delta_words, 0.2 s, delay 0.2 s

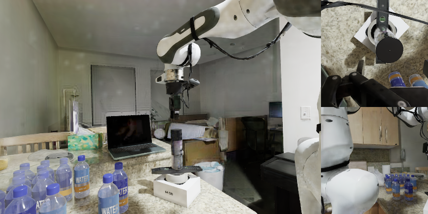R 62 53 704, -1 100 0, 9 0 -100, 88. Camera 386, 0 -1 100, 100 3 0

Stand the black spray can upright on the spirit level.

R right 5 up 7 near 2 tipaway 0 close 1
